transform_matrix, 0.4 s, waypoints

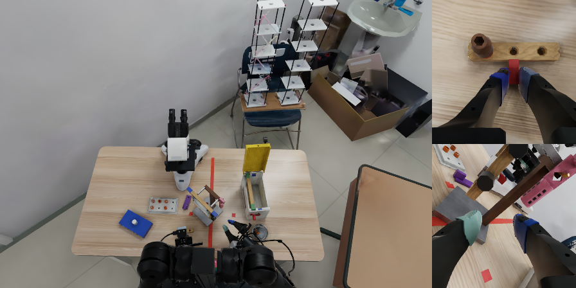R 213 -72 116, 67 75 -1, 51 -45 73, 33. L 174 129 14, 66 12 -74, 18 -98 0, 10. Camera -104 -26 1325, 52 1 -85, 3 -100 1
right matrix: -0.540 0.515 0.666 0.213 0.492 -0.449 0.746 -0.072 0.683 0.731 -0.011 0.116; gripper: 0.033
left matrix: 0.729 0.175 0.662 0.174 0.129 -0.984 0.119 0.129 0.673 -0.002 -0.740 0.014; gripper: 0.010

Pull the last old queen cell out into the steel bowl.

right matrix: -0.538 0.515 0.667 0.213 0.494 -0.449 0.745 -0.072 0.684 0.730 -0.013 0.116; gripper: 0.034
left matrix: 0.744 0.033 0.667 0.173 0.024 -0.999 0.022 0.116 0.668 0.000 -0.745 0.035; gripper: 0.000
